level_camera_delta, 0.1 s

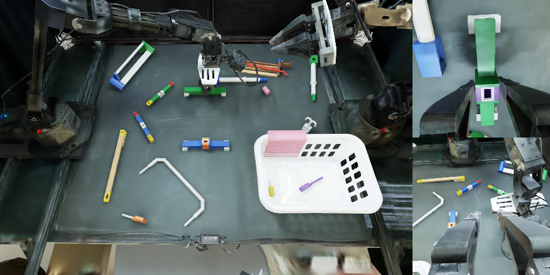R 144 372 442, -94 33 8, 8 -2 100, 17. L -16 637 555, -1 100 0, 1 0 -100, 24. Camera 674, -2 87 50, 100 2 0

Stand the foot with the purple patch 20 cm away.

R500500500500500500499 L501502499500500500476
